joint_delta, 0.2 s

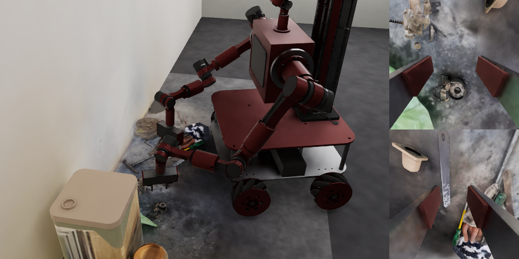R joints 149 -96 -140 -42 39 87 -4, 503 -87 96, 5 5 -100, 64 -76 -1, 37. L joints -116 -94 121 -65 -27 76 56, 567 191 95, 7 -37 -93, -99 -12 -3, 62. Camera 537 1561 1355, -8 -82 -56, -99 10 0

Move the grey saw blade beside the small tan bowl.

R504530515450504541499499 L500498502497504501494499
